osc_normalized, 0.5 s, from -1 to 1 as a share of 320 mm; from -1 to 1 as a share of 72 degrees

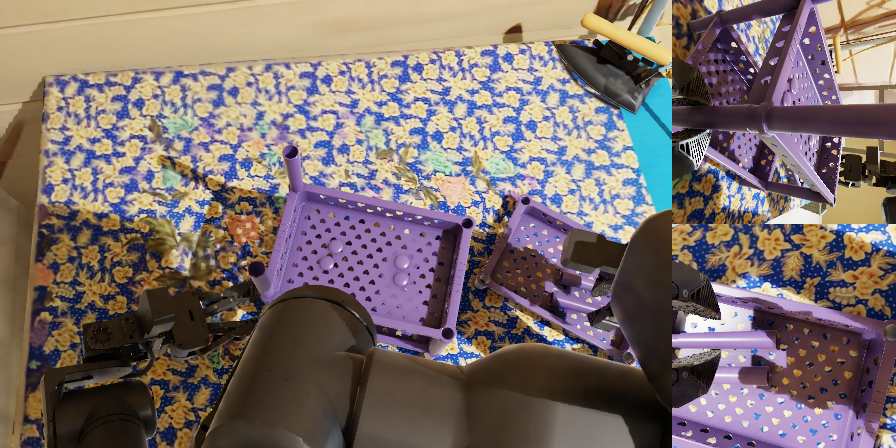R 302 -155 55, 0 4 -100, 100 -4 0, 30. L 170 323 108, 52 -78 -34, -83 -56 0, 18. Camera -23 197 1030, 34 7 -94, 24 -97 1

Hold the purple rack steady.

[-0.028, 0.130, 0.043, 0.140, 0.073, 0.149, 0.33, 0.000, 0.000, 0.000, 0.000, 0.000, 0.000, 1.00]
